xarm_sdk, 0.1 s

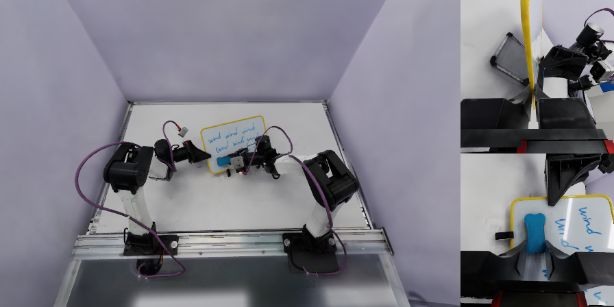R 339 -4 69, 12 92 -38, 75 16 64, 33. L 359 97 83, 37 -93 -6, -58 -28 77, 6. Camera -109 9 853, 52 -1 -85, -2 -100 1
right.set_servo_cartesian([338.8, -4.0, 69.1, 120.5, -42.3, 150.9])
right.set_gripper_position(300)
left.set_servo_cartesian([358.8, 96.7, 82.6, 94.3, -39.5, 18.9])
left.set_gripper_position(56)

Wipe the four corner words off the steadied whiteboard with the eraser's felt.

right.set_servo_cartesian([346.0, -13.4, 69.1, 121.4, -42.5, 148.7])
right.set_gripper_position(209)
left.set_gripper_position(0)
